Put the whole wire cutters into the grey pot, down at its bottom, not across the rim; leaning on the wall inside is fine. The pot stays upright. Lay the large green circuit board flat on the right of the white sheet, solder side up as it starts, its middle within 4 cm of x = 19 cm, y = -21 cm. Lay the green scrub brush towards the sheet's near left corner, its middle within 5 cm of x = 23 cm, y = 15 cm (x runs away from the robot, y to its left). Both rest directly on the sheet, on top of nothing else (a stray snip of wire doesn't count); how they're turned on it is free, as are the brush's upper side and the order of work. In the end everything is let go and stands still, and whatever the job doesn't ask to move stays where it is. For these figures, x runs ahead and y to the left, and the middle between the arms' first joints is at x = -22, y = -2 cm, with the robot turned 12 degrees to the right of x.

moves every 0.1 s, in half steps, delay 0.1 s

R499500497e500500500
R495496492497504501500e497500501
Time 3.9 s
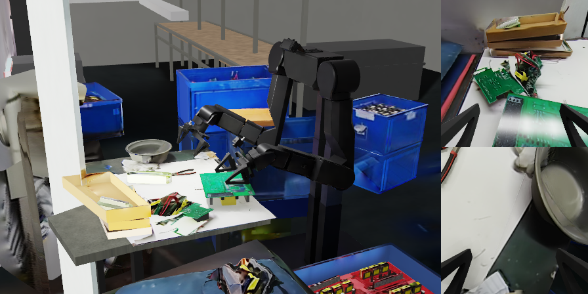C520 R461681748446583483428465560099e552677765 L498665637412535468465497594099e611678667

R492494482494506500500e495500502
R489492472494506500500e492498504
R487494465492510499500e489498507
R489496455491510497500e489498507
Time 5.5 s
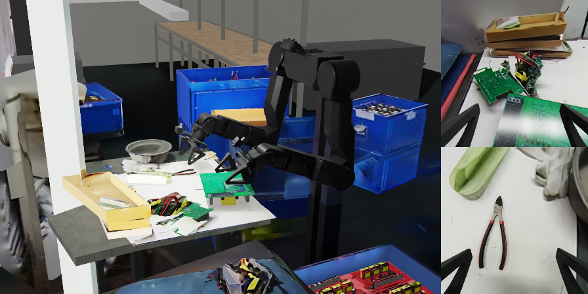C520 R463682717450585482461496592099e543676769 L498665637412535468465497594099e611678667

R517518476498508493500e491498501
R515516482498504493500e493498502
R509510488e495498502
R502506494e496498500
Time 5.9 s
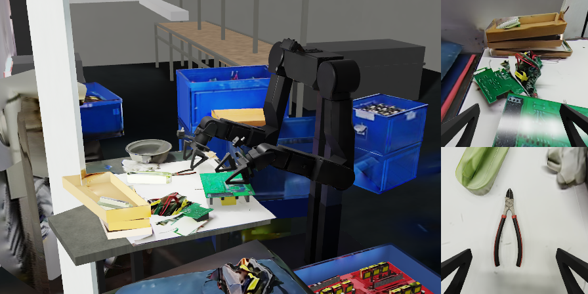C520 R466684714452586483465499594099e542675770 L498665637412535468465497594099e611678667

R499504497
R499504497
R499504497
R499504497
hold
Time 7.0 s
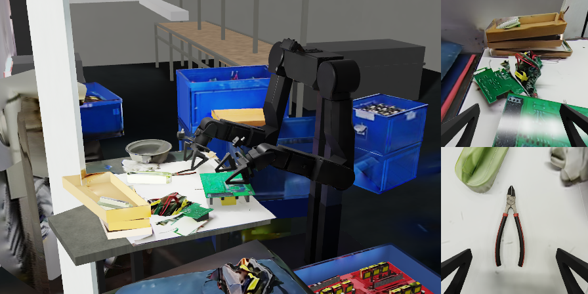C520 R465685713453586483466499594085e542675770 L498665637412535468465497594099e611678667

R486524486501502498482
R490522488e483494506
R494516487e479494509
R491510495
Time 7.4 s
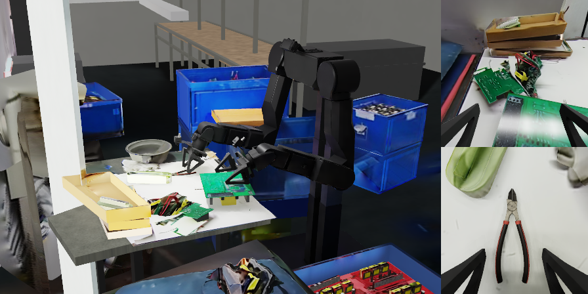C520 R463689711453587484466500594066e539674769 L498665637412535468465497594099e611678667

R490512498
R492512493
R492512493
R496508494e484494509
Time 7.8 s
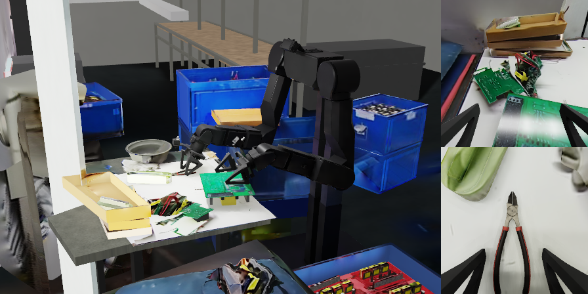C520 R461692711453587484467499594066e537673770 L498665637412535468465497594099e611678667

R500504496e486496510
hold
hold
hold
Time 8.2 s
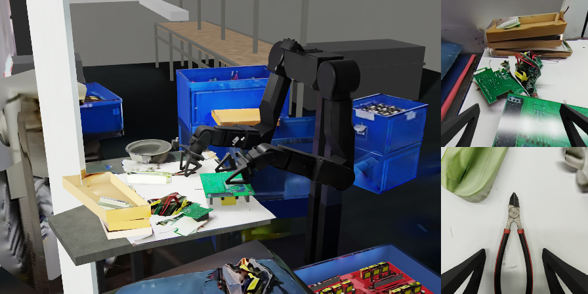C520 R461692710453587484467500594066e536673771 L498665637412535468465497594099e611678667

R501500498499502502460
R501500498499502502460
R503500499500500500460
R503500499500500500461
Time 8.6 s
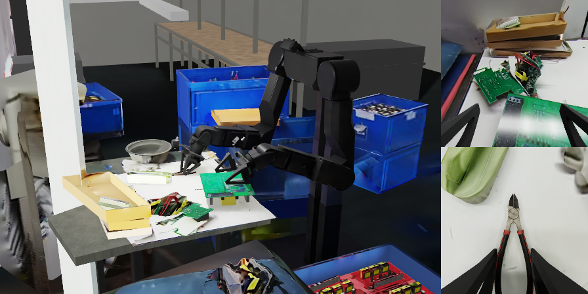C520 R461692710453587484467500594039e536673771 L498665637412535468465497594099e611678667

R503500499500500500461
R503500499500500500461
R499478504503498491490
R495456509507496481490
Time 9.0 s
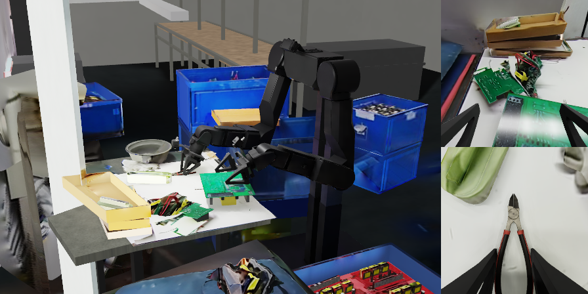C520 R462692711457589485467500594039e529669775 L498665637412535468465497594099e611678667

R469422521507488481490
R450400537507482481490
R408394588524470509490
R417406576515464512490e404370593
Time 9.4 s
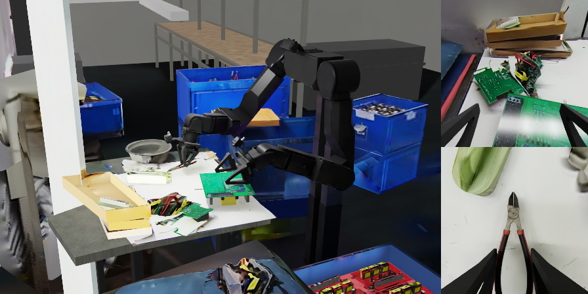C520 R452676719471595488456498590039e505651789 L498665637412535468465497594099e611678667

R469462538500468496490e465430562
R457476554503476503490
R440470565500482504490
R435482566499490504490
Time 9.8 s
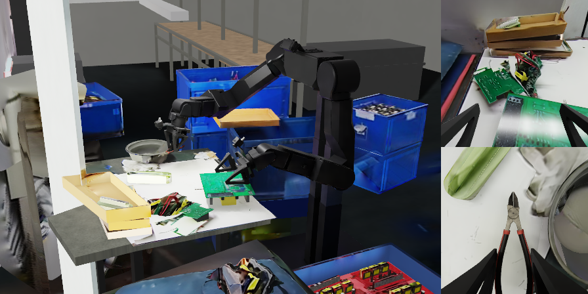C520 R447671726477596481436500577039e495634803 L498665637412535468465497594099e611678667

R437492566496494505490e490446552
R439498567496494505490e490444552
R456496556505498504490
R461498548500500500490
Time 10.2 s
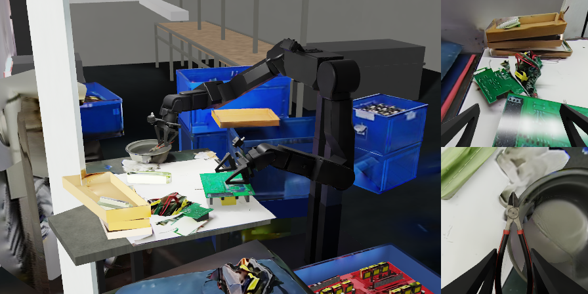C520 R436671737475594478433499574039e494627811 L498665637412535468465497594099e611678667

R457500542495490502490
R439498567496494505490
R452494561
R461512548497504501490
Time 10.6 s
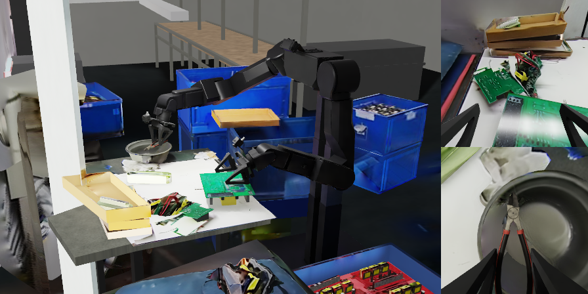C520 R429672745475594475428499569039e494624814 L498665637412535468465497594099e611678667

R465530532495496502490e498486506
R463542544497498501490e495488502
R476524536
R487520525
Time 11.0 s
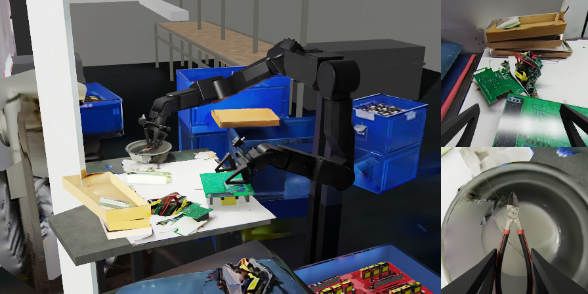C520 R424679749475592471425500566039e494623815 L498665637412535468465497594099e611678667

R492524510
R497534508
R502534505
R505532504
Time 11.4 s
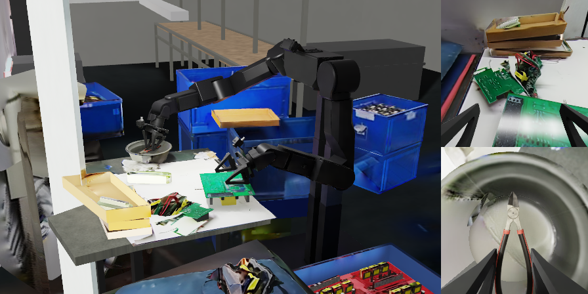C520 R422682749473591470426500567039e494623814 L498665637412535468465497594099e611678667

R506532507
R505530508
R504528506
R505528504
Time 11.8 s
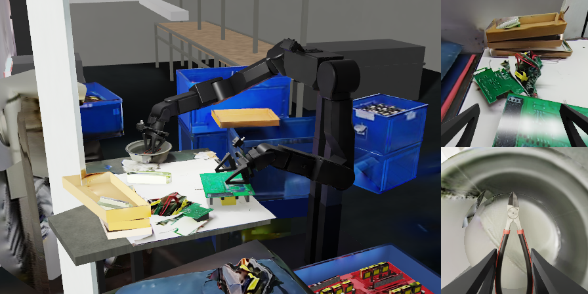C520 R422685750473591470425500567039e494624813 L498665637412535468465497594099e611678667

R507530505
R509524505
R506516507
R504512506
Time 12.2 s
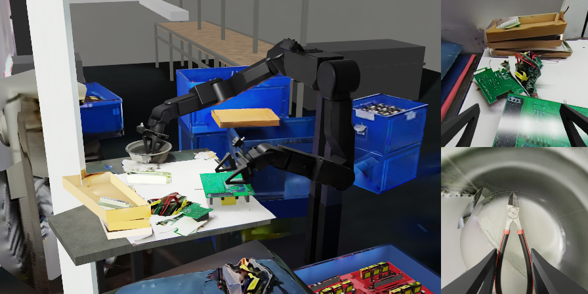C520 R422688749474592470426501567039e494625813 L498665637412535468465497594099e611678667

R504510506
R504510506
R505510504
R505510504
R503508503
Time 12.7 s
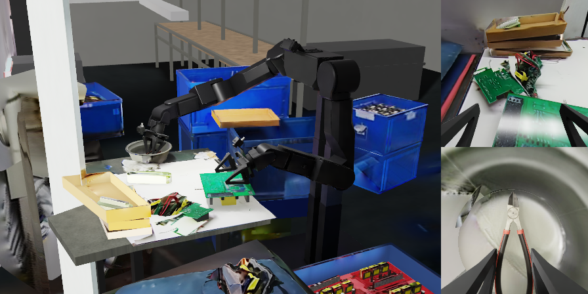C520 R423689750474592471425500567039e494625813 L498665637412535468465497594099e611678667

hold
hold
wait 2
R500500500500500500514
R500500500500500500513
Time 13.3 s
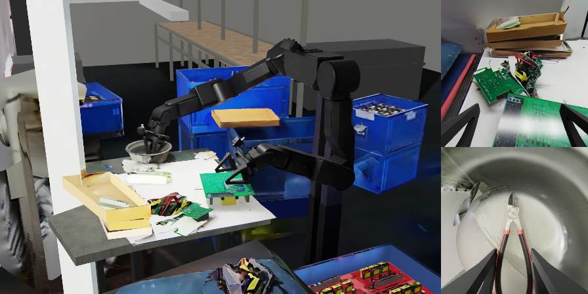C520 R423689750474592471425500567039e494625813 L498665637412535468465497594099e611678667

R500500500500500500512
hold
hold
hold
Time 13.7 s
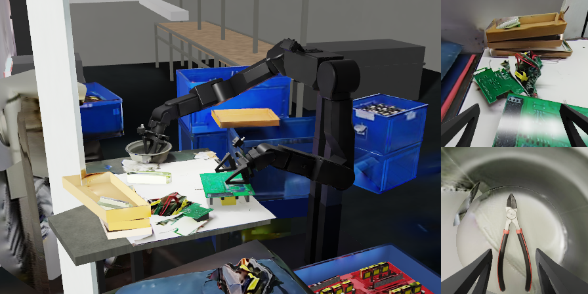C520 R423689750474592471425500567051e494625813 L498665637412535468465497594099e611678667

hold
R505472498
R508444496
R518404481495494509500
R523380479493490514500
R540406461490480522500
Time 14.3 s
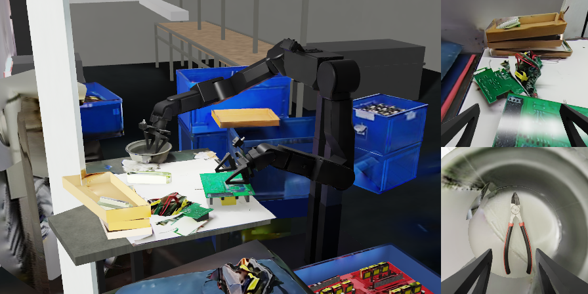C520 R426678750472592473424496565051e495624817 L498665637412535468465497594099e611678667

R547438449489472530500
R557470451493470531500
R563490461494472528500
R563494463497472526500
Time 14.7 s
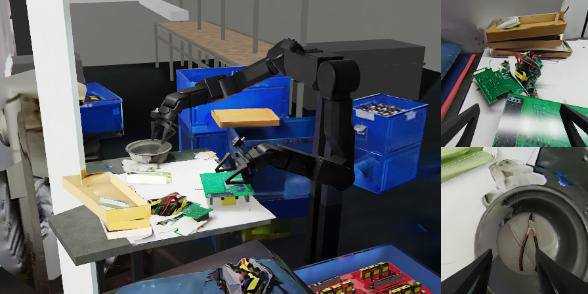C520 R434671741459583461416482551051e499624823 L498665637412535468465497594099e611678667

R561490461496472528500e525520520
R561490461496472528500e524520517
R561490461494472528500
R557484461494472528500
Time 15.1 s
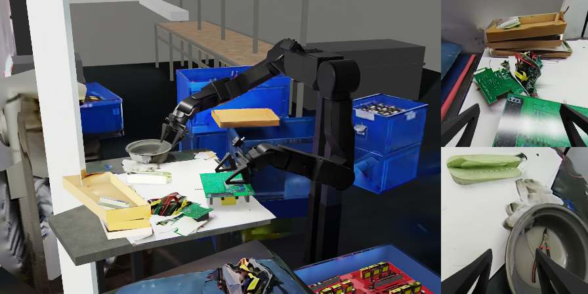C520 R444670733450571451414464536051e503627826 L498665637412535468465497594099e611678667

R560490465495474526500
R562494465497474526500
R564496464497472526500
R561492463494472528500
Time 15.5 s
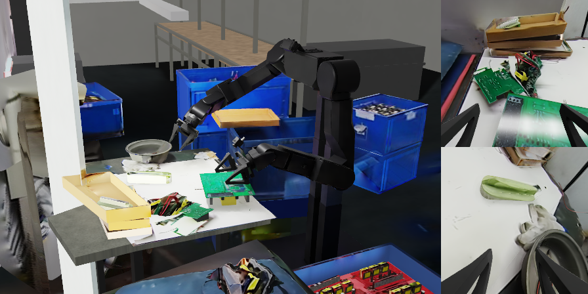C520 R454669725447559439418447521051e505630827 L498665637412535468465497594099e611678667

R560492465495474526500
R562494465495476526500
R561492461495474526500
R564494460495472524500
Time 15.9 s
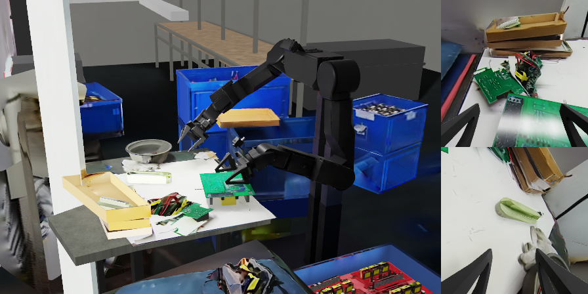C520 R463668718447546429429430508051e507632827 L498665637412535468465497594099e611678667

R563492455493472525500
R565492456493474525500e510524489
R565496458495474526500
R565494458493472525500
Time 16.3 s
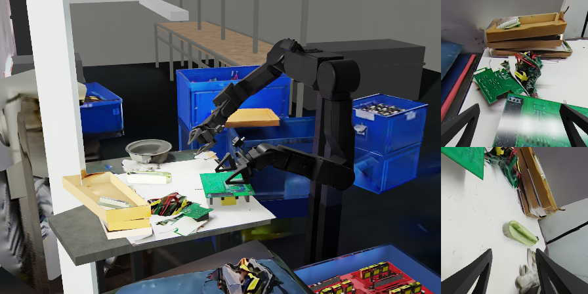C520 R474668710453533418445416498051e508636825 L498665637412535468465497594099e611678667

R560492458493474525500
R560498458493474525500
R564506460494474523500
R560518465495476524500
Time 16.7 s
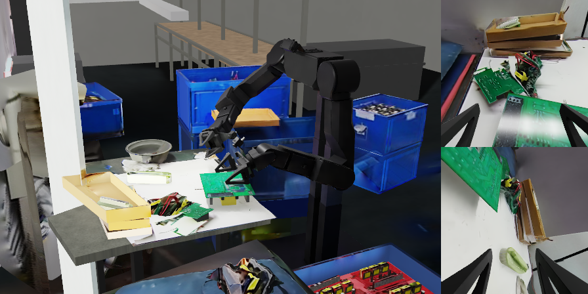C520 R486666702465519408465406494051e508640821 L498665637412535468465497594099e611678667

R555530467497476525500
R550540469499480521500
R543542475498484516500
R537538482499486515500
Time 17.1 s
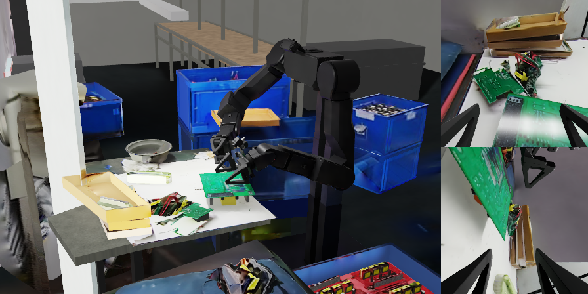C520 R497671695477511403484402492051e509644816 L498665637412535468465497594099e611678667

R515526493502494507500
R511518493500496504500
R515514493499492508500
R521520491500492506500
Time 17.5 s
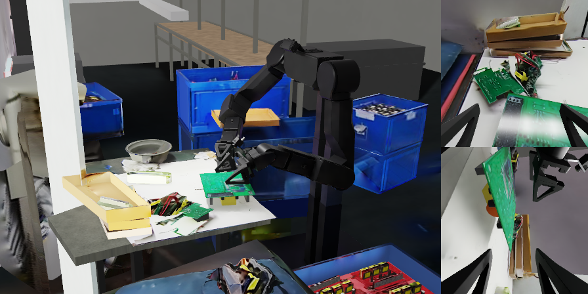C520 R500675693483509402492401492051e509647813 L498665637412535468465497594099e611678667

R515518493500496504500
R511516493499496504500
R511512493499496504500
R510514495500496504500
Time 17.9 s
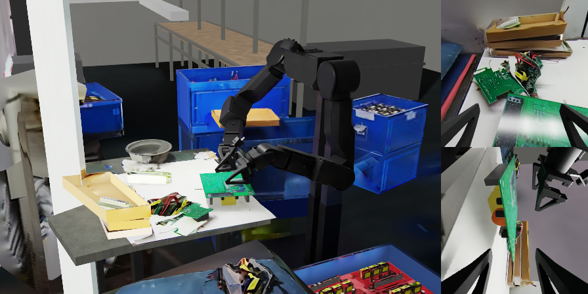C520 R503678691486508401496400492051e510648811 L498665637412535468465497594099e611678667

R512512496500496504500
R510510495499496502500
R505506498
R502504501
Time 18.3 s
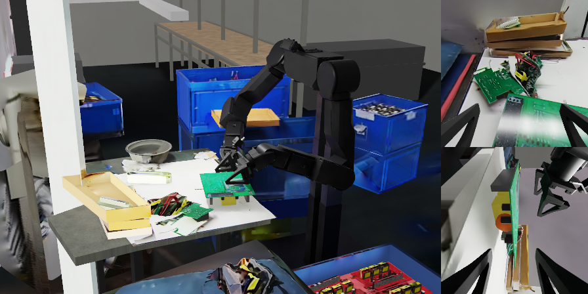C520 R505679690488507401499400493051e510649810 L498665637412535468465497594099e611678667

hold
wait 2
R499502480
R496504464
R495500456
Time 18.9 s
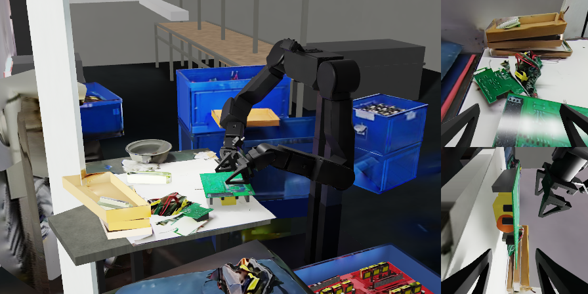C520 R505680687489508401498400493051e510650808 L498665637412535468465497594099e611678667

R493496474
R485496482
R482492480
R484490475
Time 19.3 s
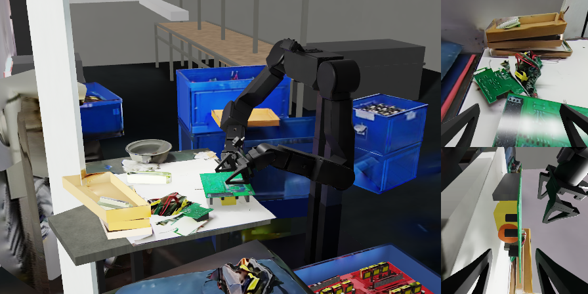C520 R506681683489508401497400492051e510652804 L498665637412535468465497594099e611678667

R486488476
R486492480
R484490481
R486490480
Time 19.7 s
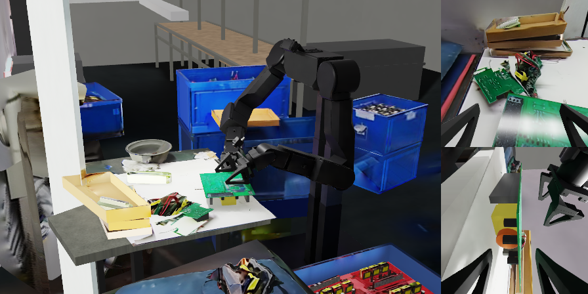C520 R506681680489508401497400493051e509653800 L498665637412535468465497594099e611678667

R485490484
R486488491
R485490494
R484488496
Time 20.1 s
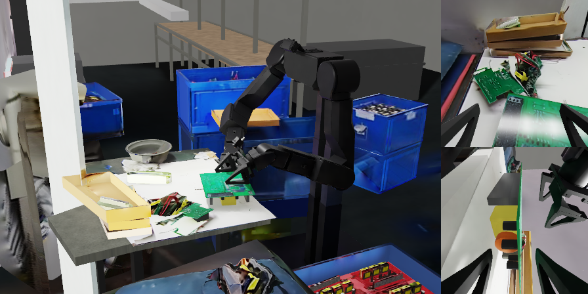C520 R505681678489508401497400493051e509653799 L498665637412535468465497594099e611678667

R487488495
R486488497
R491492497
R494498498
R496498500
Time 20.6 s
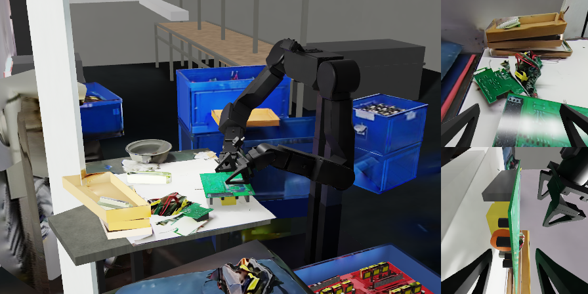C520 R504680678489507401499400493051e508653799 L498665637412535468465497594099e611678667

hold
hold
hold
hold
R500498500500500500460
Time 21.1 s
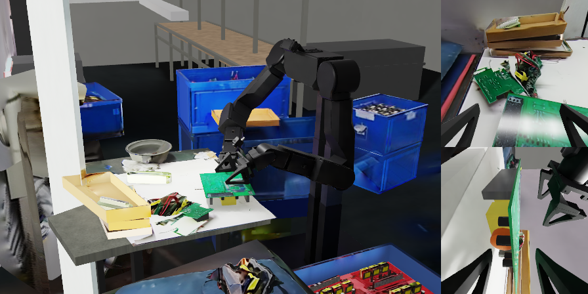C520 R504680678489507401499400493051e508652798 L498665637412535468465497594099e611678667

R500498500500500500460
R502498501500500500464
R502498501500500500484
R502504501
